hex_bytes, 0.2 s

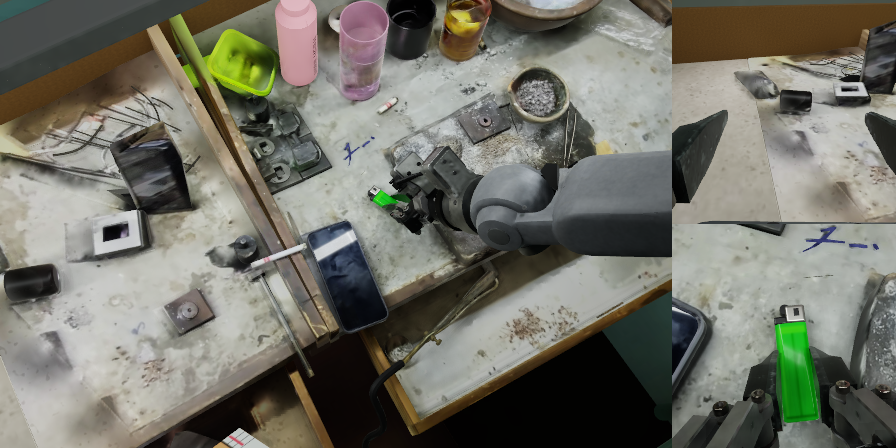R 85 1023 469, -42 82 39, 61 -6 79, 22. L -392 835 60, -27 27 93, 96 -2 28, 88. Camera 1046, 0 92 39, 100 0 0

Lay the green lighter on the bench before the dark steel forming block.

89C7EB7A68388057AEFFF800800800800800800000
